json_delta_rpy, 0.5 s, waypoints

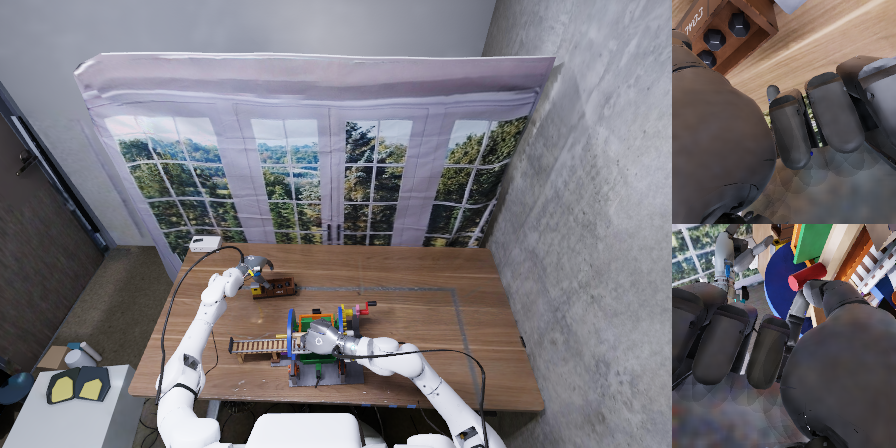R 415 33 238, 72 13 -68, -26 -86 -44, 0, tips -62 -159 218, -63 -163 221, -35 -148 128, -15 -150 123, 1 -156 117. L 727 245 116, 2 -14 -99, 99 12 0, 81, tips -69 125 221, -69 220 221, -27 155 120, -5 155 118, 13 161 109. Camera -129 -55 1312, 70 1 -71, 1 -100 -1

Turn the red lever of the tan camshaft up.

{"right": {"position": {"x": -14.0, "y": -0.1, "z": 6.0}, "rotation": {"roll": -0.2, "pitch": 0.2, "yaw": 0.0}, "index": {"index_x": 0.0, "index_y": 0.1, "index_z": 0.0}, "middle": {"middle_x": -0.1, "middle_y": -0.1, "middle_z": -0.1}}, "left": {"position": {"x": 0.0, "y": 0.0, "z": -26.0}, "grip": 0.87, "thumb": {"thumb_x": 0.1, "thumb_y": 0.5, "thumb_z": 0.1}, "index": {"index_x": 0.3, "index_y": -0.8, "index_z": 0.2}, "middle": {"middle_x": 0.0, "middle_y": -0.1, "middle_z": 0.1}, "little": {"little_x": -0.1, "little_y": 0.1, "little_z": -0.2}}}
